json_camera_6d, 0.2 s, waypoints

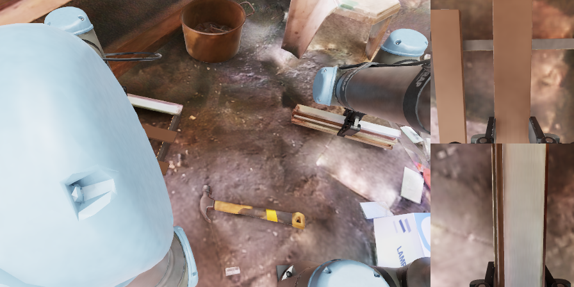R 395 -49 799, -2 50 86, 32 -81 48, 44. L -270 -57 730, -2 51 86, 25 -83 50, 36. Camera 701, 2 -51 -86
{"right": {"position": [0.395, -0.049, 0.799], "rotation": [-0.947, -0.287, 0.147, 0.322, -0.814, 0.483], "gripper": 0.044}, "left": {"position": [-0.270, -0.057, 0.730], "rotation": [-0.969, -0.221, 0.111, 0.247, -0.828, 0.503], "gripper": 0.036}}

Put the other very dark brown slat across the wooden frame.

{"right": {"position": [0.395, -0.047, 0.805], "rotation": [-0.947, -0.286, 0.147, 0.321, -0.813, 0.485], "gripper": 0.032}, "left": {"position": [-0.270, -0.052, 0.738], "rotation": [-0.969, -0.221, 0.109, 0.246, -0.829, 0.502], "gripper": 0.024}}
